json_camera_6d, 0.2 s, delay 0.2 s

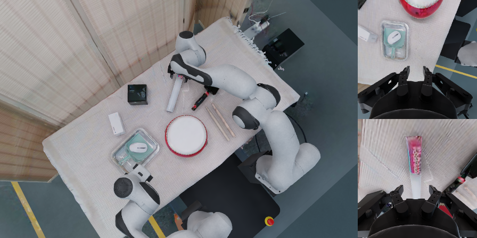R 0 -236 1483, -11 51 86, 95 30 -6, 74. L -191 306 1190, 0 21 98, 78 62 -14, 40. Camera 1484, 0 -21 -98
{"right": {"position": [0.000, -0.236, 1.483], "rotation": [0.292, -0.806, 0.514, 0.951, 0.304, -0.063], "gripper": 0.074}, "left": {"position": [-0.191, 0.306, 1.190], "rotation": [0.630, -0.759, 0.165, 0.776, 0.615, -0.137], "gripper": 0.040}}

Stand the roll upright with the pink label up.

{"right": {"position": [0.002, -0.235, 1.482], "rotation": [0.269, -0.809, 0.523, 0.958, 0.280, -0.060], "gripper": 0.074}, "left": {"position": [-0.191, 0.306, 1.190], "rotation": [0.631, -0.758, 0.166, 0.776, 0.616, -0.137], "gripper": 0.040}}
